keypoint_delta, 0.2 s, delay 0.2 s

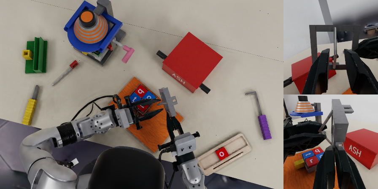R 76 793 131, -33 0 94, 94 0 33, 2. L 44 780 157, 94 -25 23, 30 28 -91, 21. Camera 911, 0 97 23, 100 0 0

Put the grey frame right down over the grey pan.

R500500500504500502496500498 L500499502493494520506506482
